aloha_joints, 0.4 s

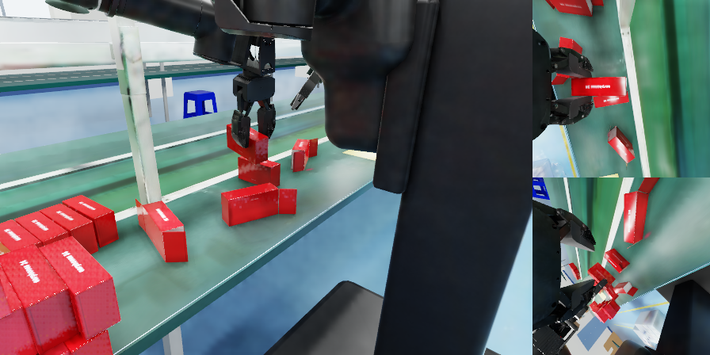R joints 145 -75 -138 -136 81 -39 -26, 282 -200 201, 10 71 -70, -69 56 46, 68. L joints 79 149 71 -136 166 -9 71, 270 -15 139, 12 -12 -99, -17 -98 10, 40. Camera -286 584 375, 60 -70 -38, -76 -65 1
[1.380, 2.601, 1.244, -2.379, 2.889, -0.156, 1.236, 0.48, 2.522, -1.311, -2.415, -2.371, 1.422, -0.683, -0.461, 0.83]

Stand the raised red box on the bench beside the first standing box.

[1.453, 2.607, 1.237, -2.257, 2.992, -0.178, 1.304, 0.00, 2.526, -1.530, -2.640, -2.374, 1.705, -1.019, -0.572, 0.83]
